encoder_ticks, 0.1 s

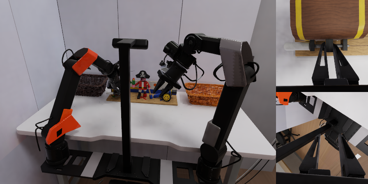R joints 47 83 -87 68 26 33, 114 -107 219, -7 57 -82, 29 -77 -57, 31. L joints -29 117 -83 18 18 -22, 446 152 66, 61 0 -79, 0 -100 0, 12. Camera -556 -117 520, 90 13 -41, 14 -99 1
2577,2995,1057,2824,2340,2425,31,1720,3380,1104,2253,2254,1803,12

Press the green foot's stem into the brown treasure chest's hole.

2577,2995,1057,2824,2340,2425,31,1719,3381,1113,2243,2255,1803,25
